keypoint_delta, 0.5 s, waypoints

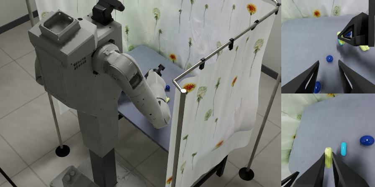R 78 1897 1979, -6 75 65, 77 45 -45, 19. L -35 1880 1958, 59 67 44, 61 -1 -79, 53. Base. Head 0 57. Camera 1989, 0 72 70, 100 0 0

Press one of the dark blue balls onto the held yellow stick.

R515500445486456528462449551 L513551514506501476514500492 B500500499
